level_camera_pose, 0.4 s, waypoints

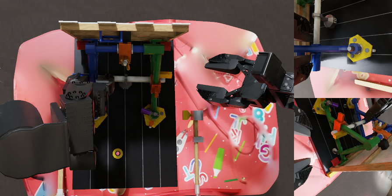R 199 740 159, -69 67 29, 39 0 92, 45. L -69 734 148, 2 88 48, -100 2 0, 27. Camera 858, 8 99 14, 100 -8 0
R550685290431567529539500592045 L483684287502588548400502500027

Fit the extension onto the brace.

R549685286442580517514489598045 L482676283520593531402520502030
